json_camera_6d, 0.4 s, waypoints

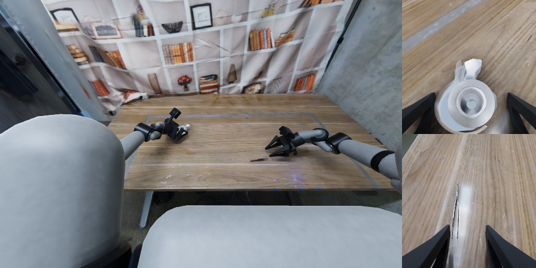R 313 80 648, -82 47 33, -14 -72 69, 38. L -108 -26 786, 59 0 81, 69 51 -50, 79. Base. Camera 560, 0 -70 -71
{"right": {"position": [0.313, 0.080, 0.648], "rotation": [-0.561, -0.515, -0.649, -0.136, -0.715, 0.685], "gripper": 0.038}, "left": {"position": [-0.108, -0.026, 0.786], "rotation": [0.415, -0.858, -0.303, 0.694, 0.513, -0.505], "gripper": 0.079}, "base": [0.000, 0.000, 0.000]}

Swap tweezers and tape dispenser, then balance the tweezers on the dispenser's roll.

{"right": {"position": [0.301, 0.099, 0.646], "rotation": [-0.558, -0.531, -0.638, -0.140, -0.697, 0.703], "gripper": 0.038}, "left": {"position": [-0.108, -0.026, 0.786], "rotation": [0.415, -0.858, -0.303, 0.694, 0.513, -0.504], "gripper": 0.080}, "base": [0.000, 0.000, 0.000]}
